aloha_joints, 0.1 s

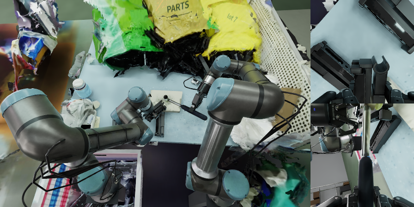R joints 78 -63 93 -55 -70 105, 389 -159 148, -76 51 -40, 27 -31 -91, 29. L joints 43 -88 136 -155 -89 -2, 407 68 71, 21 -21 -96, 71 71 1, 52. Camera -123 28 1038, 53 2 -85, 3 -100 0
[0.750, -1.537, 2.372, -2.704, -1.559, -0.032, 0.60, 1.362, -1.093, 1.614, -0.955, -1.224, 1.831, 0.33]

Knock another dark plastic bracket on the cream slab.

[0.925, -1.300, 2.056, -2.527, -1.779, 0.621, 0.15, 1.362, -1.093, 1.614, -0.955, -1.224, 1.831, 0.00]
